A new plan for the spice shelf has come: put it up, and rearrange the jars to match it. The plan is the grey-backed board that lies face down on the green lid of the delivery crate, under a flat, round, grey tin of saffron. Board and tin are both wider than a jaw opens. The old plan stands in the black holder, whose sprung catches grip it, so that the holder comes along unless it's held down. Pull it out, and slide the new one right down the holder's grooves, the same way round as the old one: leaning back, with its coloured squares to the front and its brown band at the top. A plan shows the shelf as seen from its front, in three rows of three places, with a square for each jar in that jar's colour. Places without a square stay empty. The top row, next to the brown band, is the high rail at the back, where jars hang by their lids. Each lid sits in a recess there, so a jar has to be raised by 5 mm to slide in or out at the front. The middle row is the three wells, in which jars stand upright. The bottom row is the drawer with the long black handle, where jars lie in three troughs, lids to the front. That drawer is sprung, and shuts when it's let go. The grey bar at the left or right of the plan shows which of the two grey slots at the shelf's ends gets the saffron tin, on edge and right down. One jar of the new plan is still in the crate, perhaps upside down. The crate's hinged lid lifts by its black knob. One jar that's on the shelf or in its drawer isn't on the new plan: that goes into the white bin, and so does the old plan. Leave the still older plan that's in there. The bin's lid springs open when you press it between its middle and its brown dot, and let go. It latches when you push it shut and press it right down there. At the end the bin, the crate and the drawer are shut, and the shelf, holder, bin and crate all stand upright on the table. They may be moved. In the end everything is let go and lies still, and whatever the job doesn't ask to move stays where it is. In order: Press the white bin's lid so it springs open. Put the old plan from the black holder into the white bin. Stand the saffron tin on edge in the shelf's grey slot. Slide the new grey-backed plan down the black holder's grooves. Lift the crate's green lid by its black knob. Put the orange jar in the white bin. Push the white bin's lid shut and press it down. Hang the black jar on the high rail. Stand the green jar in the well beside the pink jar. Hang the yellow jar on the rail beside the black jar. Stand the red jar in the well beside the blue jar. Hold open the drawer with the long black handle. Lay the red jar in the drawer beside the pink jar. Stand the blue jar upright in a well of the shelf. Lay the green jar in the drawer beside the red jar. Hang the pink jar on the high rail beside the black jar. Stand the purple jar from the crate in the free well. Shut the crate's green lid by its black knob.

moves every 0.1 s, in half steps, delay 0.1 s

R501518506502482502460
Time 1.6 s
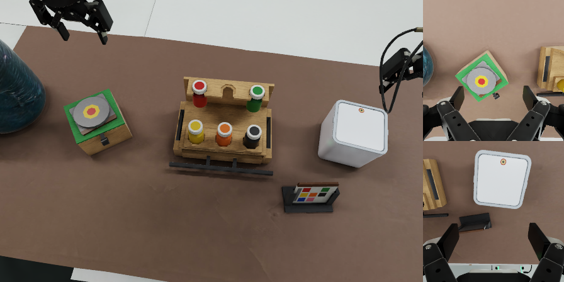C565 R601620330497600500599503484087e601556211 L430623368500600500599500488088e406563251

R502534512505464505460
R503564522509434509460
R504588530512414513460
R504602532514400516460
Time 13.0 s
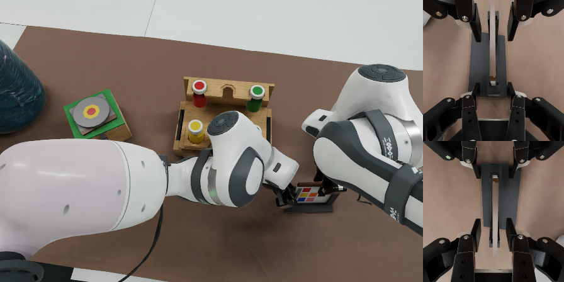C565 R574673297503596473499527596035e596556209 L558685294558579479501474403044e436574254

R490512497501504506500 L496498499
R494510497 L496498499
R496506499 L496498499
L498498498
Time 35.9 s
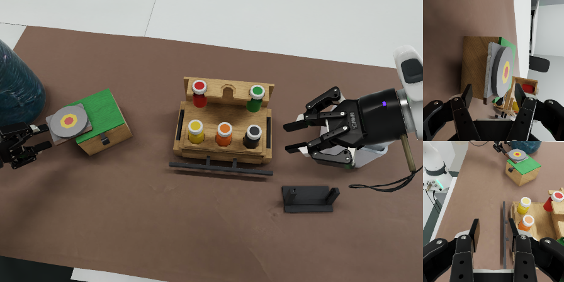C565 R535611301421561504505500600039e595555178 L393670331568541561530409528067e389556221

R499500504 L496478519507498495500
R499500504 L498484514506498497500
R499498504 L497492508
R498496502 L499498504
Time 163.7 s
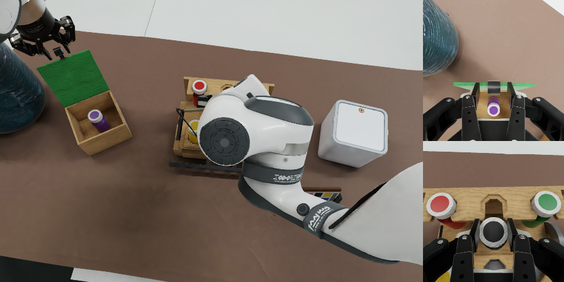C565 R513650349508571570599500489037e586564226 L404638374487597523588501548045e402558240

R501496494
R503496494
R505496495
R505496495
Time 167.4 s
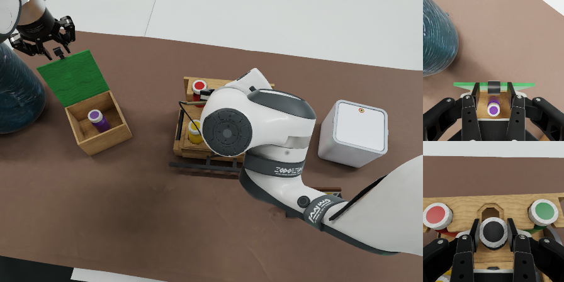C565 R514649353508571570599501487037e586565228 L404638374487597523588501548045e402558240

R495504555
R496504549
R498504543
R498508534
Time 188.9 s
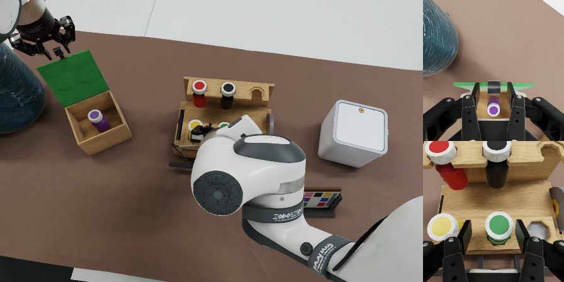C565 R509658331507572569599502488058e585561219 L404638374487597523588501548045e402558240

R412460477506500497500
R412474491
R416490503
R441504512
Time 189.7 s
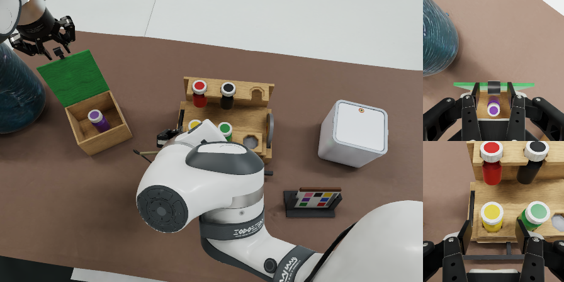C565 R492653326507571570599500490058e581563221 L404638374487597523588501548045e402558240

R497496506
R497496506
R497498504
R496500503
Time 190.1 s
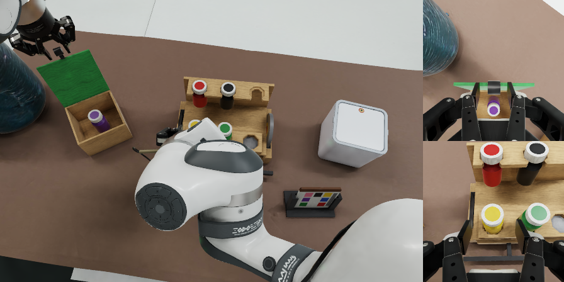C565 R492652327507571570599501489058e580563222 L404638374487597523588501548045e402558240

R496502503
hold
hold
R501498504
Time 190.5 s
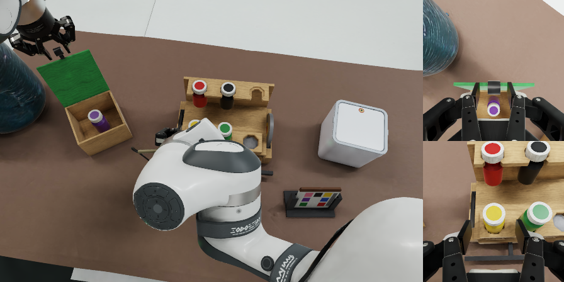C565 R491653327507571570599501488058e580564222 L404638374487597523588501548045e402558240

R503498504
hold
hold
hold
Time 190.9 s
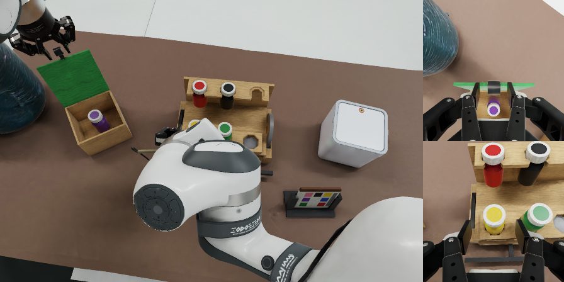C565 R491652327507571570599501489058e580564223 L404638374487597523588501548045e402558240

R503510510
R504520518
R504530528
R502538534
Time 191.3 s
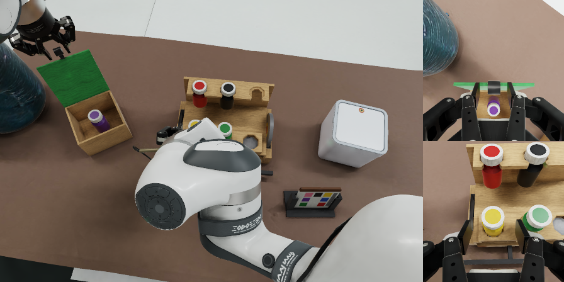C565 R492653329508570571599501488058e580564224 L404638374487597523588501548045e402558240

R499540538
R499540540
R496528531
R494518519
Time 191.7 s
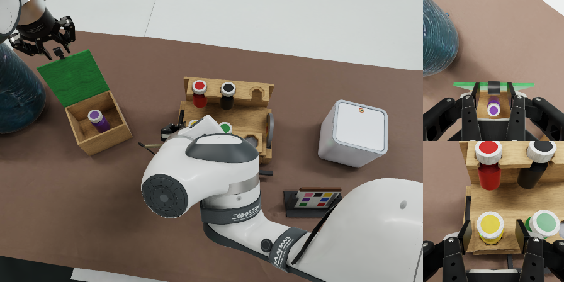C565 R493659333509570570599500488058e579567228 L404638374487597523588501548045e402558240

R493506509
R493500505
R494498503
R494498501
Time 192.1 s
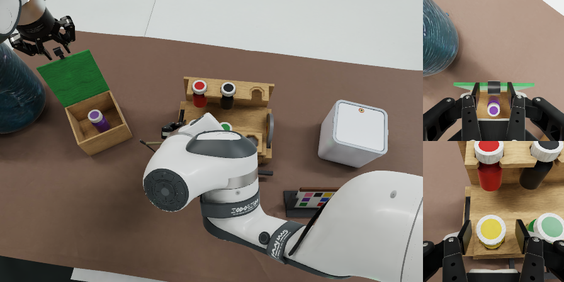C565 R493660335509571570599500488058e579568230 L404638374487597523588501548045e402558240

hold
hold
hold
hold
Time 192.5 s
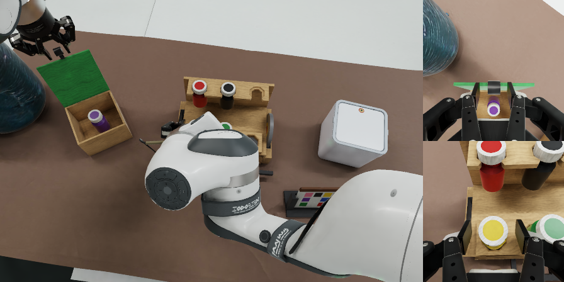C565 R493661336507571570599501488058e579568230 L404638374487597523588501548045e402558240

hold
hold
R502498500
R504498499
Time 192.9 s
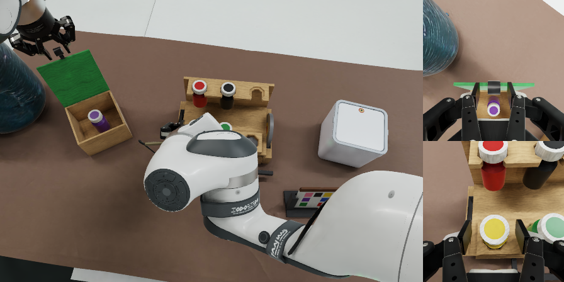C565 R492661335507571570599501489058e579568230 L404638374487597523588501548045e402558240

R504498499500500498460
R502498500500500498460
R502498500500500498460
R502498500500500498460
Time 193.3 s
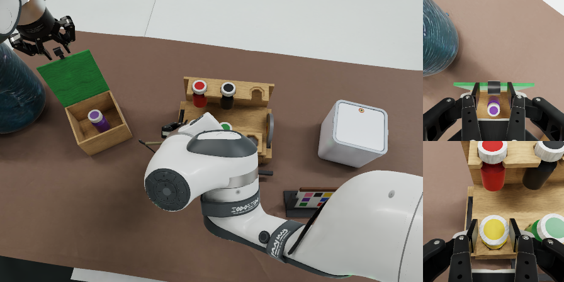C565 R492661335507571570599501489040e579568230 L404638374487597523588501548045e402558240

R502498500500500498462
R502498500500500498462
R502498500500500498462
hold
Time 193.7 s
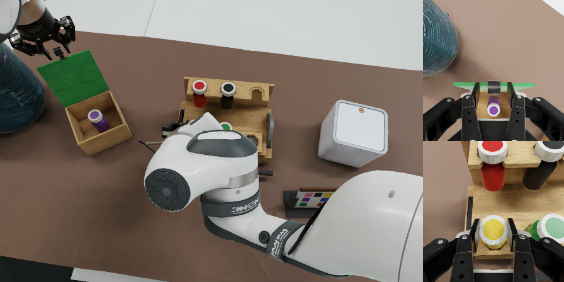C565 R492661335507571570599501489038e579568230 L404638374487597523588501548045e402558240

hold
hold
hold
R502478500
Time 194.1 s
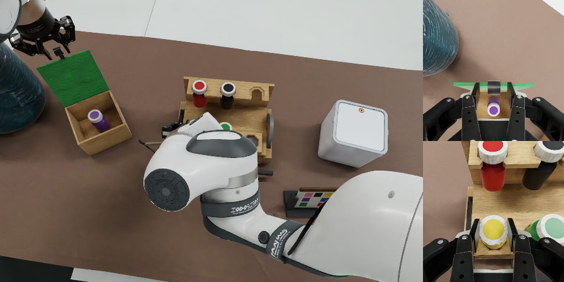C565 R492661335508571570599500489037e579568230 L404638374487597523588501548045e402558240

R502456500
R510418501
R520388499
R540366499
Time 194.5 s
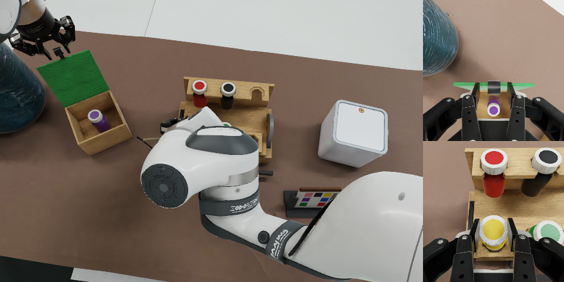C565 R492654336508570571599500489037e579567228 L404638374487597523588501548045e402558240

R558360498
R595390504
R622422508
R646472507
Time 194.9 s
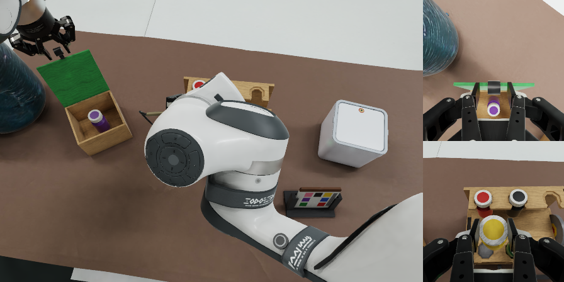C565 R500633339508570571599499489037e584561219 L404638374487597523588501548045e402558240

R658508508
R650554503
R635586496497500504490
R593608490497500504490
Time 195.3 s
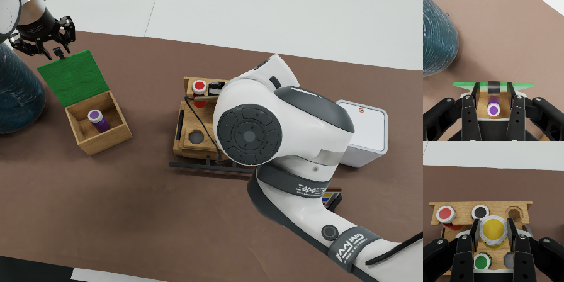C565 R522631344509570571599499488037e589557211 L404638374487597523588501548045e402558240

R561614492
R533588502
R510566515499500506490
R498540518499500506490
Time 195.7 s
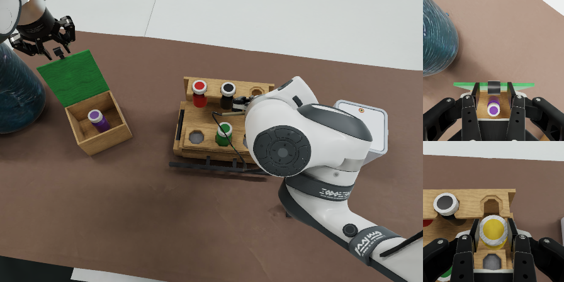C565 R533645344510570570599498488037e591557211 L404638374487597523588501548045e402558240

R494526517499500508490
R492514513501500508490
R492510513503500508490
R491510511503500508490
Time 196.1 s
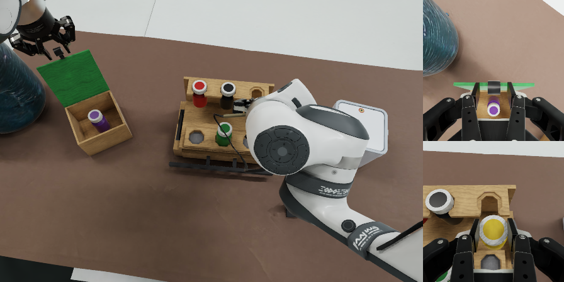C565 R534648345510571569599498488037e591558213 L404638374487597523588501548045e402558240

R491510511501500506490
R493512509
R495510509
R495506505
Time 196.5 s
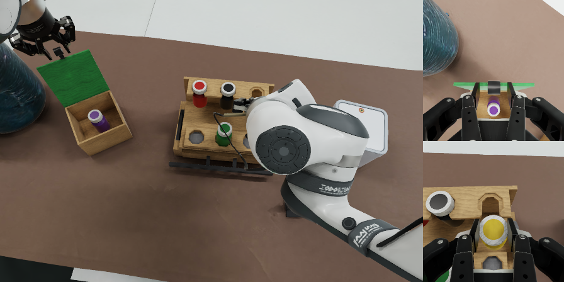C565 R533649346509571570599500488037e591558214 L404638374487597523588501548045e402558240

R494502501
R496498499
R497496496
R502498498
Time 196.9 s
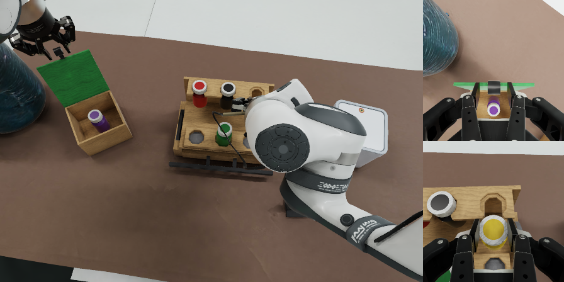C565 R532649346508571570599501488037e591559216 L404638374487597523588501548045e402558240

R504498497
R504498497
R504498497
R504498497
R504498497
R504498497
R504498497
R504498497
R504498497
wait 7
R503498504
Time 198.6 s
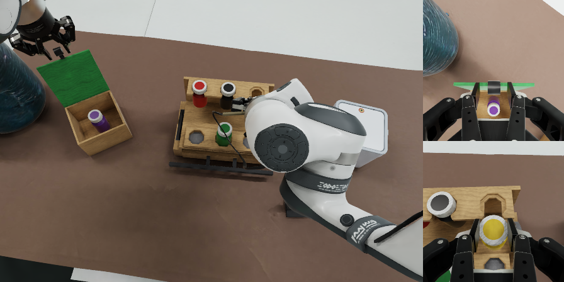C565 R533649346508571570599500488037e591559216 L404638374487597523588501548045e402558240

R503500510
R502502516
R503502520
R501502526
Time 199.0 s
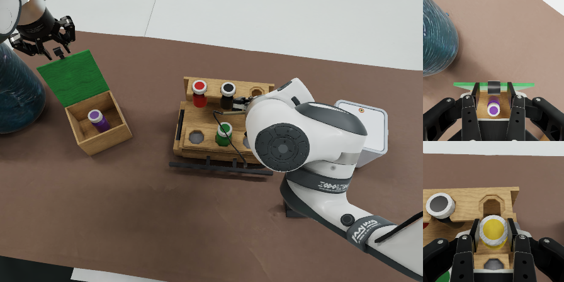C565 R533649347509571570599500487037e591559216 L404638374487597523588501548045e402558240

R500506528
R498508533
R497510537
R498510543
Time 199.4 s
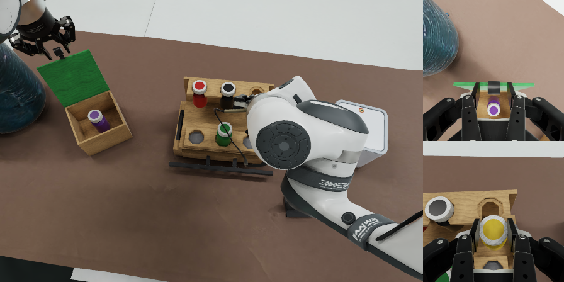C565 R534648348509571570599500487037e591559216 L404638374487597523588501548045e402558240

R498510549
R499508553
R501508554
R501506554
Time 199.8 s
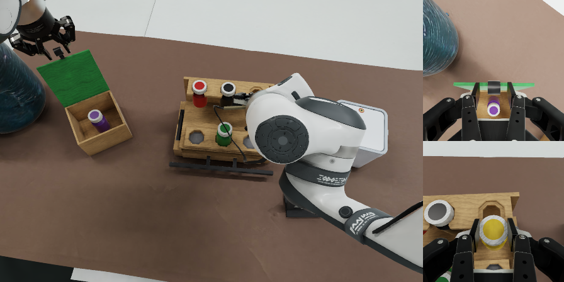C565 R533649350509571570599501487037e591559218 L404638374487597523588501548045e402558240

R503504554
R504504548
R503502540
R502508534
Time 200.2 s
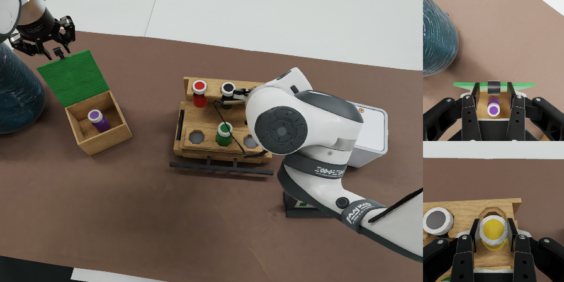C565 R534649353509571570599501487037e591560221 L404638374487597523588501548045e402558240

R502512528
R502512528
R501512526
R501512526
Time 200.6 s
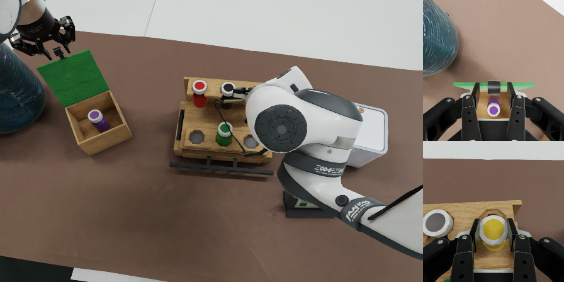C565 R534649354509571570599501487037e591561222 L404638374487597523588501548045e402558240

R501512526
R501512526
R501512526
R501512522
R500510516
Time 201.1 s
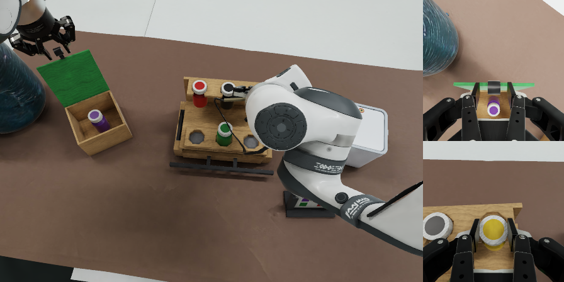C565 R534649355509571570599501487037e591561223 L404638374487597523588501548045e402558240

R499508508
R498504500
R499502496
R499500494
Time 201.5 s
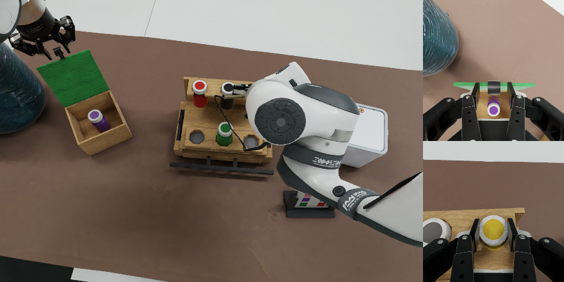C565 R534651358508571570599500488037e591562225 L404638374487597523588501548045e402558240

R499500494
R499500494500498502521
R499500494500498502521
R499500494500500502521
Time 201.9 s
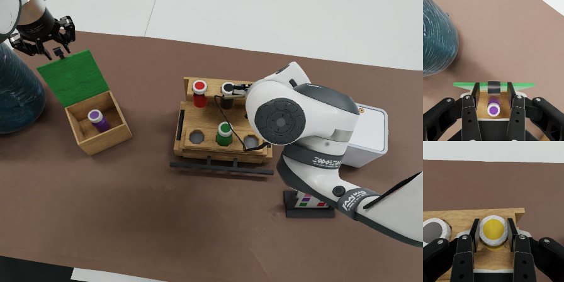C565 R534651358508571570599500488040e591562225 L404638374487597523588501548045e402558240

R499500494500500500516
R495500493
R495500491
R497500492
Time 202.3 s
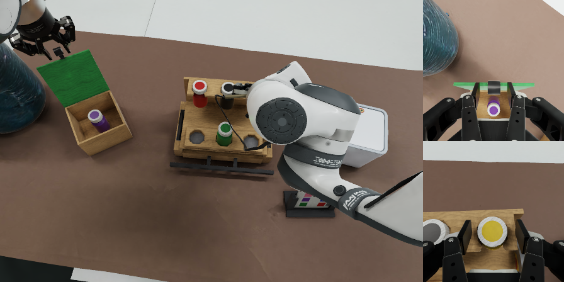C565 R534651358508571570599500488058e591562225 L404638374487597523588501548045e402558240

R499500494
R501500494
R501498496
R501498496
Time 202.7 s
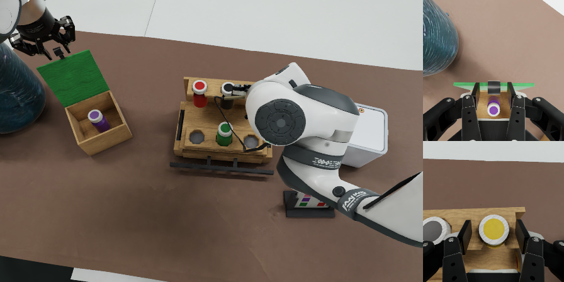C565 R534651357508571570599500488058e591562225 L404638374487597523588501548045e402558240

R499496496
R497478478
R495458460
R458452455
R424452456
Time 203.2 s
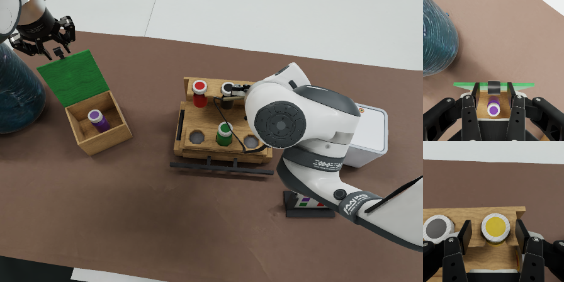C565 R532648356507570571599500489058e591562223 L404638374487597523588501548045e402558240

R391470470
R369484487494504503500
R356494507495506505500
R348506522493506507500
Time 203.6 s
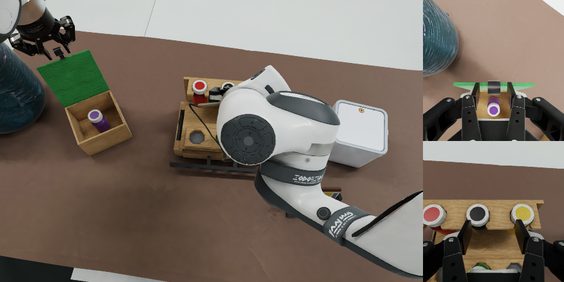C565 R518641349508568573600498491058e588561220 L404638374487597523588501548045e402558240

R359516533493506507500
R372522537491506505500
R414522535493506505500
R450520531493506505500
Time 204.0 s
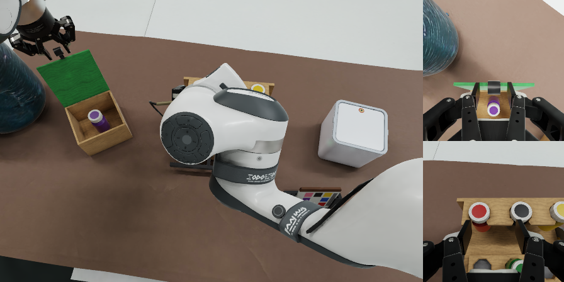C565 R499640349507569572600499491058e581566227 L404638374487597523588501548045e402558240

R475516525495506505500
R489510522496506503500
R492508515496504503500
R492510513496504503500
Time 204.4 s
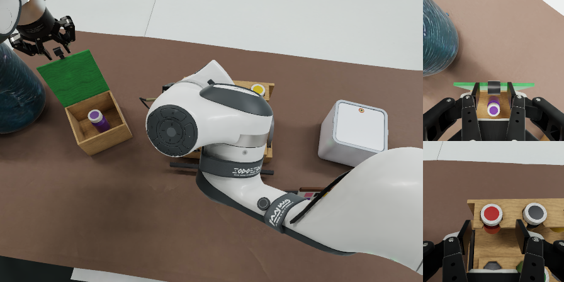C565 R495641351507569572600500490058e579568231 L404638374487597523588501548045e402558240

R491512511
R491512507
R493508505
R496504501
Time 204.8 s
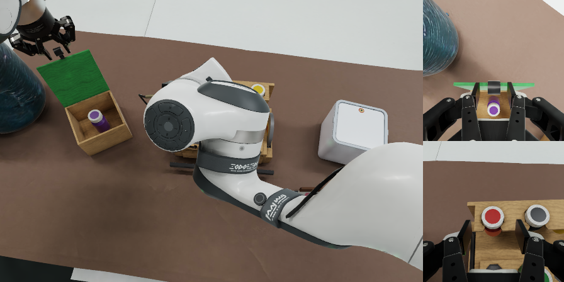C565 R494642353508570571599500489058e578570233 L404638374487597523588501548045e402558240

hold
R501498496
R503498494
R503498494
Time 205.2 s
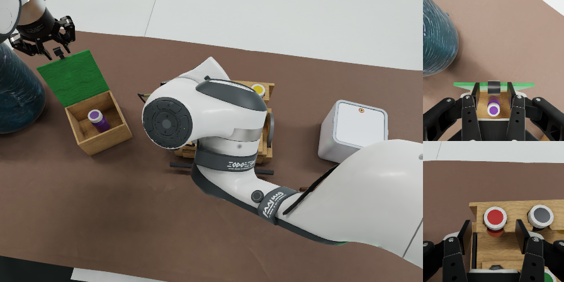C565 R494643354507570571599501489058e578571234 L404638374487597523588501548045e402558240

R505498495
R505498495
R506498497
R506496497
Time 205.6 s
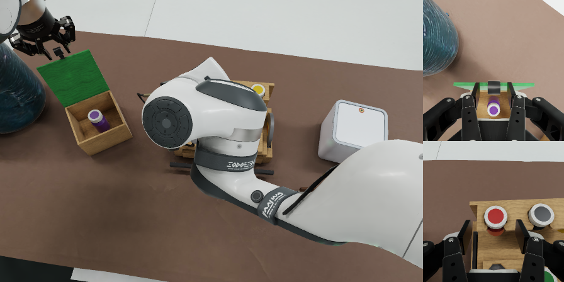C565 R493643353507571570599501488058e578571234 L404638374487597523588501548045e402558240

R506496497
R506496497
R506496497
R506498497
R506500497
R504502497
R504502497
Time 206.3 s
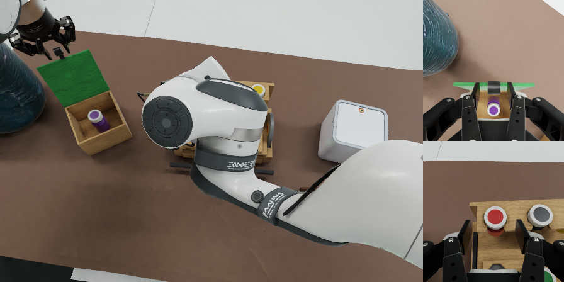C565 R494642353507570571599501488058e578570233 L404638374487597523588501548045e402558240

R504502497
R504502497
hold
hold
hold
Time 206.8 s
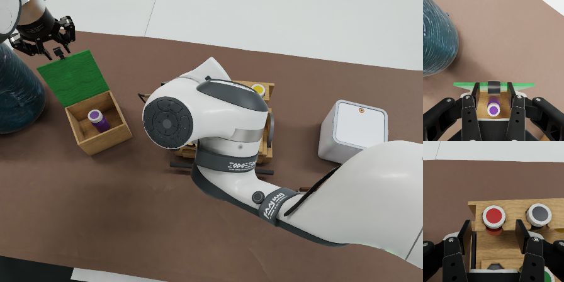C565 R494643353508571570599501488058e578570233 L404638374487597523588501548045e402558240

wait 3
R499510510
R501520520
R500530530
R497538539
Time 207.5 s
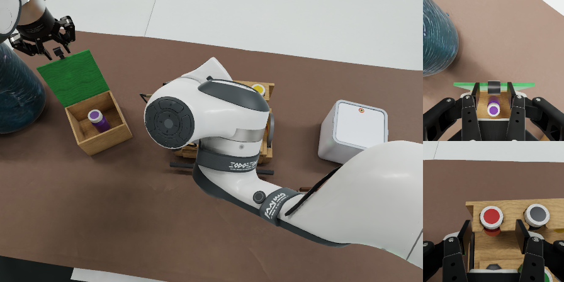C565 R495643353509571570599500488058e578570233 L404638374487597523588501548045e402558240

R490546546
R487548552
R482536547
R477522541
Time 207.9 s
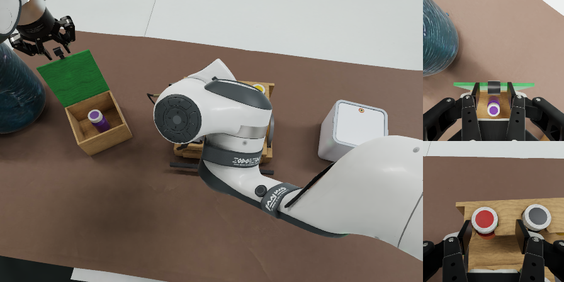C565 R498649356509572569599500487058e578572235 L404638374487597523588501548045e402558240

R474510534
R476502529506496499500
R475502527506496499500
R475502527506496499500
